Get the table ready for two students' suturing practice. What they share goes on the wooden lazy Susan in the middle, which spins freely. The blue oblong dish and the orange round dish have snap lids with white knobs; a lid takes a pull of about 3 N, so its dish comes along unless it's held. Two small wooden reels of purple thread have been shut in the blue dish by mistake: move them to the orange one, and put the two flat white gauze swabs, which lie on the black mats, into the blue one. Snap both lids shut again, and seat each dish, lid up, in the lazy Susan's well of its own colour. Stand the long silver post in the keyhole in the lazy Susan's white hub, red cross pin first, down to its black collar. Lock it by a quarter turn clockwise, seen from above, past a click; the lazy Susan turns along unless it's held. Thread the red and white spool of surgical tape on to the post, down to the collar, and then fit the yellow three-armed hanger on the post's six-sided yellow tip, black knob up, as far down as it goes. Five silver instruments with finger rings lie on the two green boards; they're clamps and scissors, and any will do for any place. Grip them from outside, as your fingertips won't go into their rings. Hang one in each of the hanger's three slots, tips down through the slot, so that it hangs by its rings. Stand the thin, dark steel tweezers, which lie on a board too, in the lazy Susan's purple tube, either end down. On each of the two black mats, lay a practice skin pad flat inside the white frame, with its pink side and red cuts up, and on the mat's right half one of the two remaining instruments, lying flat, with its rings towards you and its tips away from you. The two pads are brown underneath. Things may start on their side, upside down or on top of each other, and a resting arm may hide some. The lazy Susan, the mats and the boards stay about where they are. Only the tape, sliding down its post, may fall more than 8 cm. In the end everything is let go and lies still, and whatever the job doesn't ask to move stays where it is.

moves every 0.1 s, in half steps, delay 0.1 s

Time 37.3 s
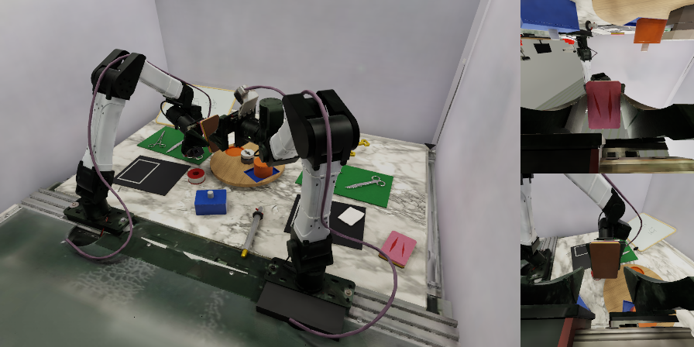C535 R473614464422502563563501578085 L468628468571534439565500576066

R500496504
R500494504
R500494504
R503494497499494498500 L485506500510506504490
R505494487495486493500 L471510499521512509490
R528488484494482492481 L456514503533516512490
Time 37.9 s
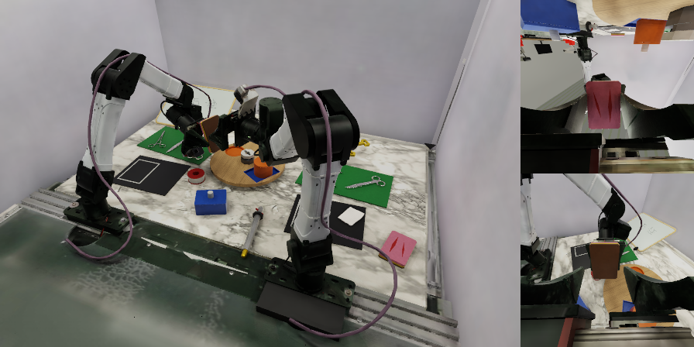C535 R473614464422503563563502578085 L468629468570536439566499575066

R547480483498478490481 L446514505540520514490
R567490489502480490486 L442514511542520513490
R575506497504482490500 L442516511542520513490
R566522496502482488500 L449518508538520512490
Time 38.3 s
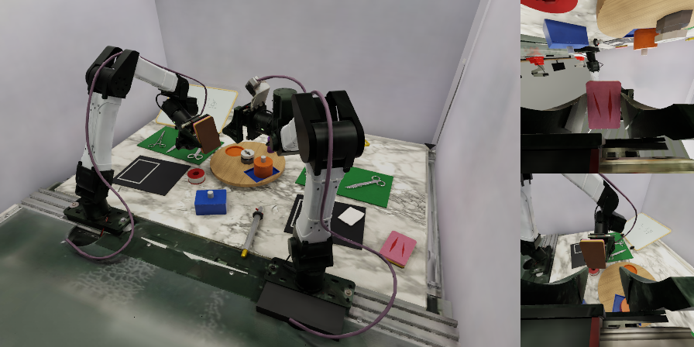C535 R483610465420505560560500580066 L462630471564551442571489569066

R559538497502484488500 L451520507535518511490
R556554498502484488500 L456518510534518510490
R559572501500486489500 L458518513534516510490
R545566499499488492500 L466516512527514508490
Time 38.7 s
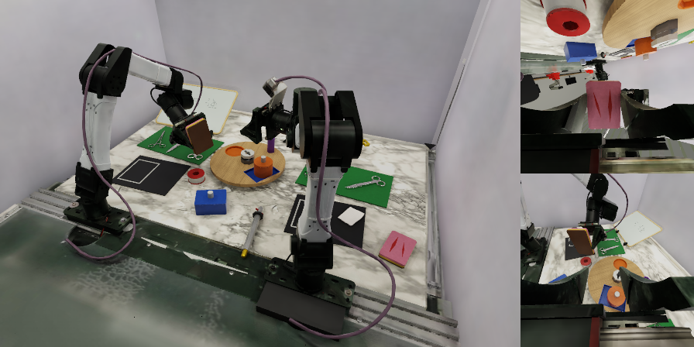C535 R495613467419507559558495581066 L455631472557563447577482561066

R537568495498490494500 L464518513529514507490
R532572493498490496500 L462522514532514508490
R537586495496492495500 L457526516534516510490
R532582493494494496500 L464524513529514507490
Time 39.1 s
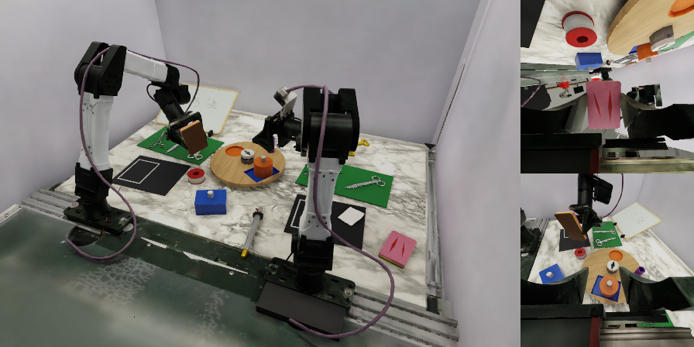C535 R503621469419510558558495581066 L451632474552572453581477554066

R528586488492494497500 L456530514532516510490
R524588486493492499500 L450534514538518512490
R519578483494492500500 L453534511533516512490
R514574481492494501500 L447534513538518512490
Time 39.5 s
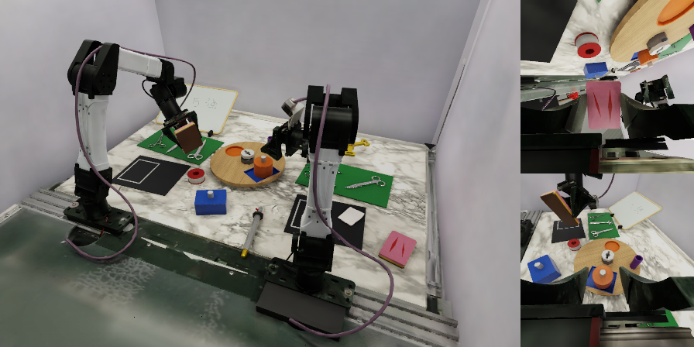C535 R509631471420513559559497581066 L446633477547580463585471545066

R506558478492494501500 L442538518543520515490
R496538480496492502500 L436544522548522517490
R494530481496494502500 L431544527553524519490
R492524482496494502500 L431544531555524518490
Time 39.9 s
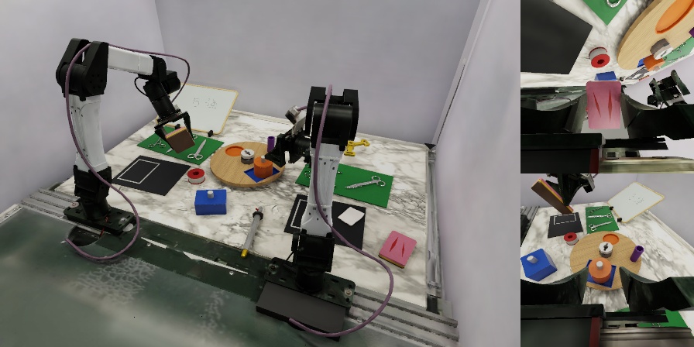C535 R511636471421515559559499580066 L439635479540588477589468532066

R492522482496494502500 L430546536556526520490
R492522480496494502500 L430546536556526520490
R492524480496494502500 L432546539559526521490
R492524480496494502500 L433544541559526521490
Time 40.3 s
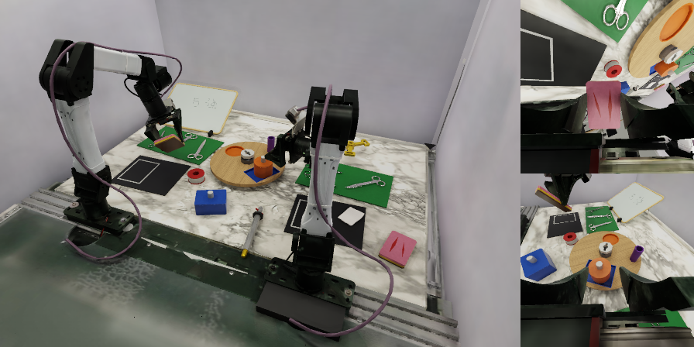C535 R511636471421515559559499580066 L430637482533594496594468515066

R492524480494494502500 L434542545560526520490
R492522482494494502500 L436540548560524520490
R495518487496494502500 L436542548562524520490
R497510493 L436538550562526520490
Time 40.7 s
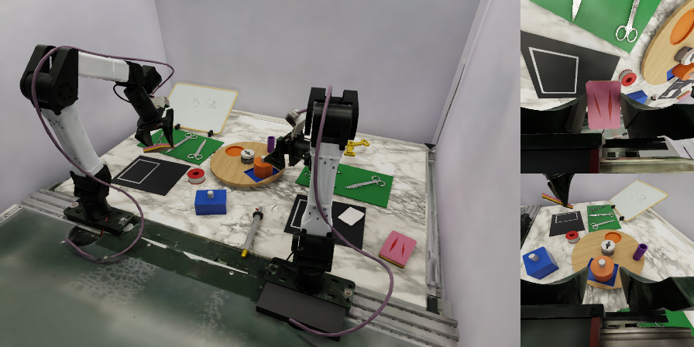C535 R511638469419515557558500581066 L421640484527595517596473497066

R498502496 L438536554563526521490
L440532558565526521490
L442530559565526521490
L440532553564524519490
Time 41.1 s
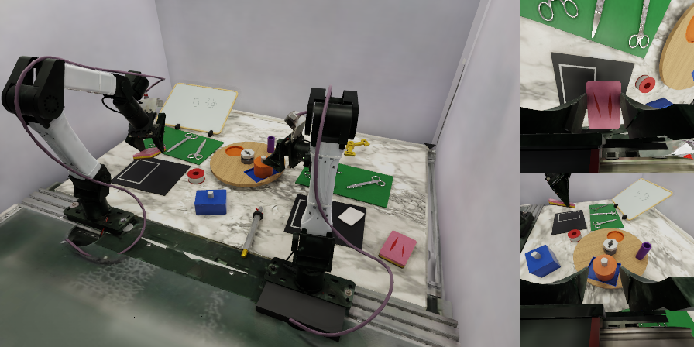C535 R510639468418515556557501582066 L413644486524590537596483480066

L441532551566522518490
L448538541554516516490
L458536535544512512490
L473526535532510510490
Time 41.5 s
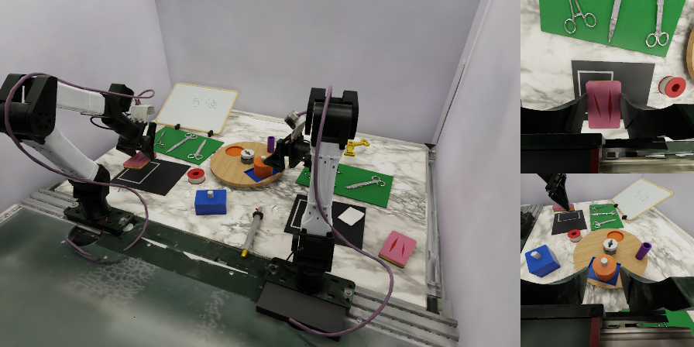C535 R510639468418515556557501582066 L404650486522581554595494470066

L483524531524506505490
L491524525517506504490
L495524519512504504490
L495528513508502503490
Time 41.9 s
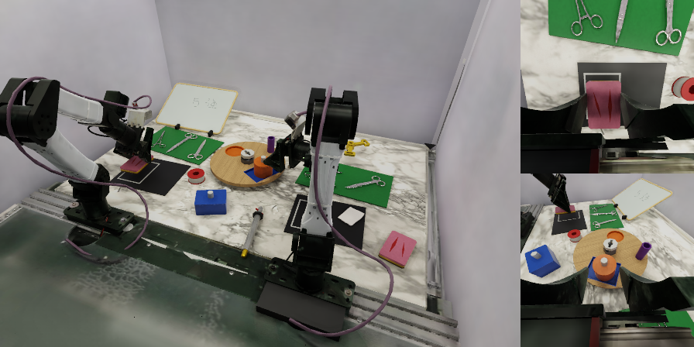C535 R510639468418515556557501582066 L401653488521578559595499468066

L496528510506502504490
L497530508503502503490
L496530506
L498522510
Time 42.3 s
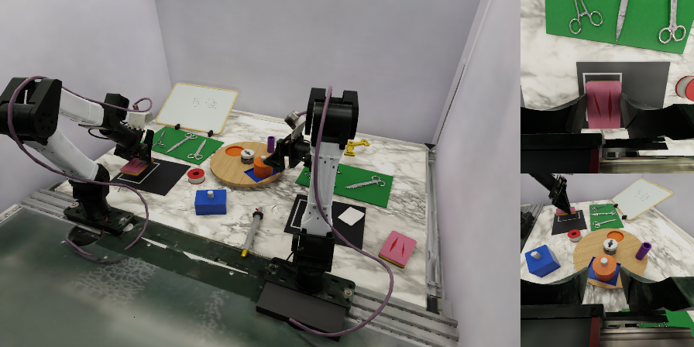C535 R510639468418515556557501582066 L401655487521578559594499467066

L496514510505500502490
L497510514508500503490
L497510514508500503490
L497510514508500503490
L495510515507500501490
L495510515507500501490
